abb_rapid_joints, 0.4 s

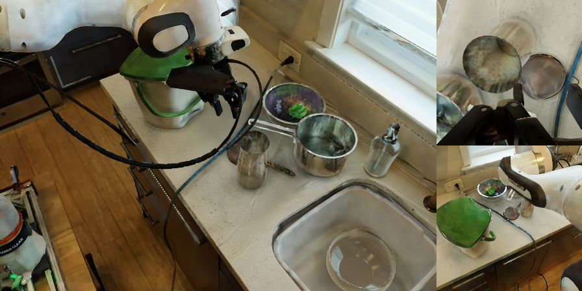R joints -6 0 -4 -106 -9 119 -40, 603 -132 243, 17 -17 -97, -52 82 -23, 40. Camera 236 -734 907, 33 58 -74, 87 -50 -1
MoveAbsJ [-6.1,-0.5,-3.7,-106.3,-8.6,118.9,-39.6], vmax, fine, tool0;
g_MoveTo 40.2;

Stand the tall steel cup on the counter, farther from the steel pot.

MoveAbsJ [-7.1,5.7,-4.5,-99.1,-6.7,113.8,-43.1], vmax, fine, tool0;
g_MoveTo 40.0;
